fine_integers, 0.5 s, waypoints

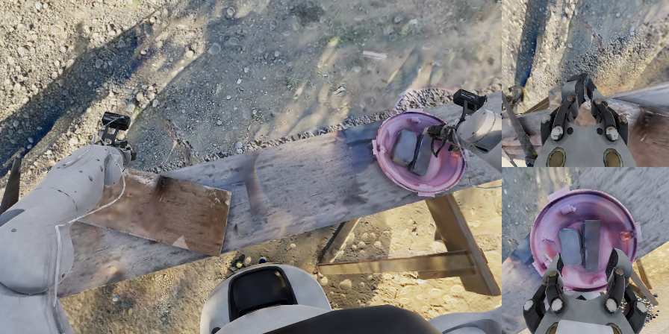R 412 -648 118, 31 -25 -92, -62 -78 0, 82. L 614 316 79, 52 4 -86, -34 -91 -24, 0. Camera 228 -2 904, 28 -7 -96, -24 -97 0
41154,-64833,11768,27840,-9730,5763,8241,61425,31610,7936,-28311,5975,-7748,0

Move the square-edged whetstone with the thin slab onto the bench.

41327,-65500,10135,27905,-9762,5729,7637,61417,31646,5812,-28302,5971,-7748,0
